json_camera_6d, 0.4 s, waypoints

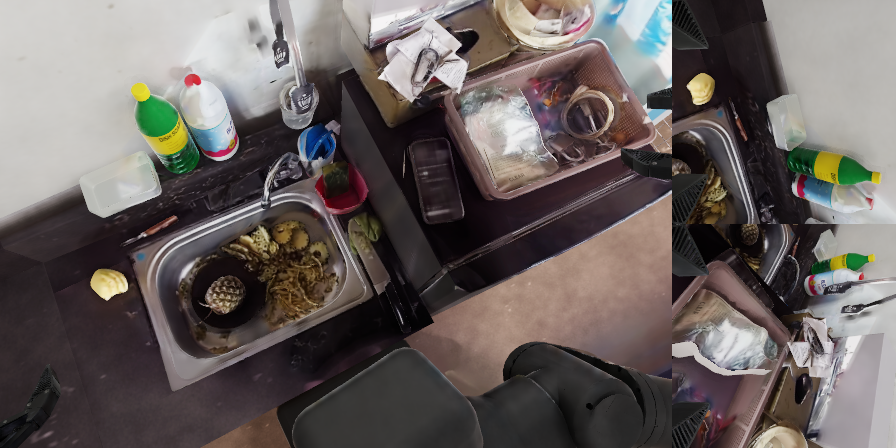R 439 -148 687, -69 -23 69, 54 -80 27, 103. L -492 219 703, -7 -61 79, 100 -8 2, 103. Camera 1134, 0 -30 -96
{"right": {"position": [0.439, -0.148, 0.687], "rotation": [-0.485, -0.559, -0.673, 0.543, -0.795, 0.270], "gripper": 0.103}, "left": {"position": [-0.492, 0.219, 0.703], "rotation": [-0.050, -0.791, -0.610, 0.997, -0.080, 0.022], "gripper": 0.103}}

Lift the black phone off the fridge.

{"right": {"position": [0.409, -0.152, 0.710], "rotation": [-0.575, -0.480, -0.663, 0.447, -0.863, 0.237], "gripper": 0.103}, "left": {"position": [-0.492, 0.219, 0.703], "rotation": [-0.050, -0.791, -0.610, 0.997, -0.080, 0.022], "gripper": 0.103}}
